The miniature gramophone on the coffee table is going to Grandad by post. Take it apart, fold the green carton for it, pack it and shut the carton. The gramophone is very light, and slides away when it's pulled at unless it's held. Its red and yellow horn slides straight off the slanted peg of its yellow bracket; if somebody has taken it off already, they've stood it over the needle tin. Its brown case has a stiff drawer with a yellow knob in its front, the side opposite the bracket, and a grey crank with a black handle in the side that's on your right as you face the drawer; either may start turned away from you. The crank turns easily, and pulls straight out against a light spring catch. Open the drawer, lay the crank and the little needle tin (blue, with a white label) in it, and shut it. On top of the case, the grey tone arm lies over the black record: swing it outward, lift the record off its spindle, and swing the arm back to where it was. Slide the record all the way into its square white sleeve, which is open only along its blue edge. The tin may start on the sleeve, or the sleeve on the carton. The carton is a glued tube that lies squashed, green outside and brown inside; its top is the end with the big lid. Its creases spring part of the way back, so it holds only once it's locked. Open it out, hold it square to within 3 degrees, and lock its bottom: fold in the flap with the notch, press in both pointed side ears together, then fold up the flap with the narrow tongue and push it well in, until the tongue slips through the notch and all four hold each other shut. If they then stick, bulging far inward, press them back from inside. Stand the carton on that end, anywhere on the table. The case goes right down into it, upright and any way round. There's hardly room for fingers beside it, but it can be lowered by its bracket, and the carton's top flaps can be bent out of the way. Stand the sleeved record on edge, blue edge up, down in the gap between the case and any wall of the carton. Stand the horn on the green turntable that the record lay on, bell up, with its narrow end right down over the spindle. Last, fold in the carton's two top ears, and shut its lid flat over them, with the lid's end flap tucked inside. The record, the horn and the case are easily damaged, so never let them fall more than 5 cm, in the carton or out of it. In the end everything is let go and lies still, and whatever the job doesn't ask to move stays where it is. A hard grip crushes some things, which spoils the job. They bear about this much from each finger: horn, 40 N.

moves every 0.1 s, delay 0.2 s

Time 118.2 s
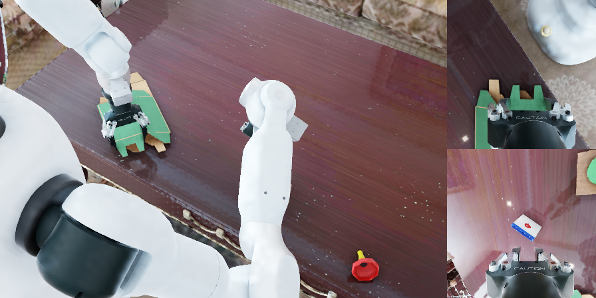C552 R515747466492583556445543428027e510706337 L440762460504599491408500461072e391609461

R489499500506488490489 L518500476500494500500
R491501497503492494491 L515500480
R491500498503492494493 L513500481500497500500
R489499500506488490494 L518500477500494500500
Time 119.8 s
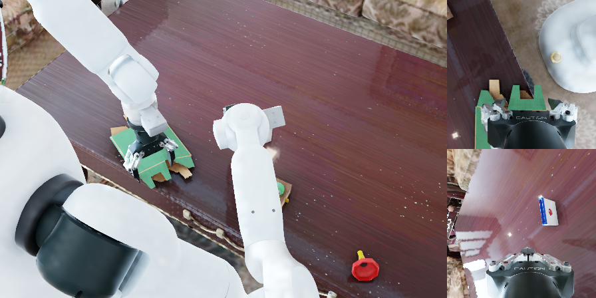C552 R502746467492573568524567430000e518701326 L456761438505599490415499447087e398616462

R488501499504485489500
R488502499503485489500
R487501500503485489500e504496501
R488501500503486489500e505495501
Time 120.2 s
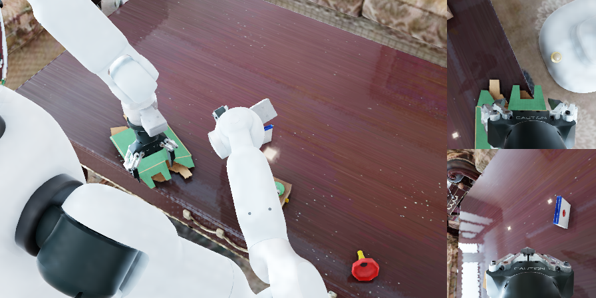C552 R497746467489571569550564442000e521698325 L456761438505599490415499447087e398616462

R488502499503486489500
R488501499504485488500
R488502499503485489500
R488503499503485489500
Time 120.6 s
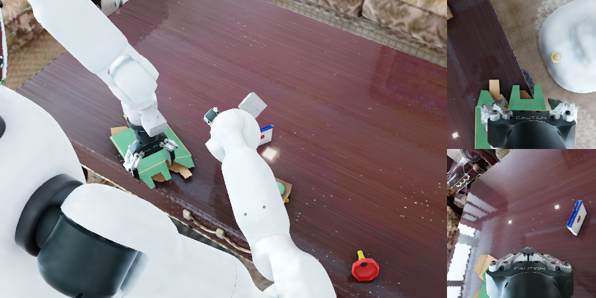C552 R493746468487570570571556458000e523695326 L456761438505599490415499447087e398616462

R489503500504485490500e515481506
R489505498503484491500e517478507
R491505499503484490500
R489505499503484490500
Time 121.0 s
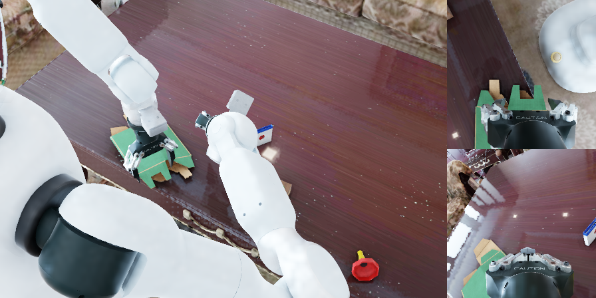C552 R488747468481568571586546479000e527690328 L456761438505599490415499447087e398616462

R489507498503484490500
R490506499504484491500e513479512
R490507499503484491500e513476514
R493507499503485490500
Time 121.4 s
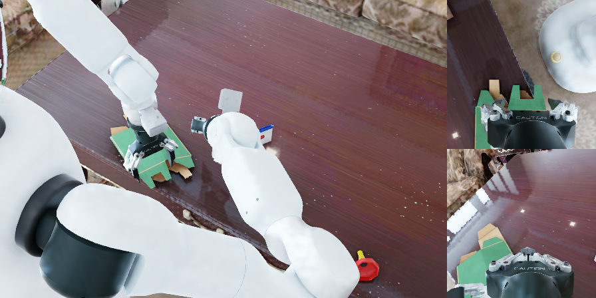C552 R483748468474567569594533503000e531684331 L456761438505599490415499447087e398616462

R491506499504485490500
R489507498503484491500
R493504499501491495500e505486512
R496503500502492496500e505485511
